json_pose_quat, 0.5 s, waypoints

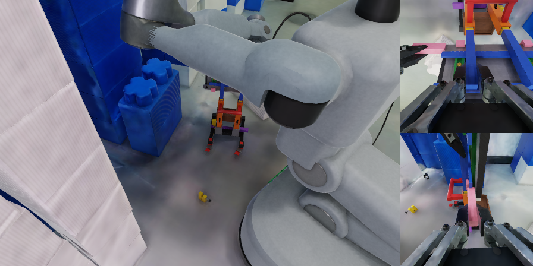R 305 -206 316, 66 57 -49, 64 -77 -3, 14. L 373 -134 368, 30 -36 -88, 76 65 0, 16. Camera -143 566 1000, 50 -44 -75, -66 -75 0
{"right": {"position": [0.305, -0.206, 0.316], "rotation": [0.186, -0.814, -0.286, -0.471], "gripper": 0.014}, "left": {"position": [0.373, -0.134, 0.368], "rotation": [0.218, 0.407, 0.881, -0.102], "gripper": 0.016}}

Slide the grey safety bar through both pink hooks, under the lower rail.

{"right": {"position": [0.317, -0.197, 0.317], "rotation": [0.187, -0.813, -0.286, -0.471], "gripper": 0.000}, "left": {"gripper": 0.000}}
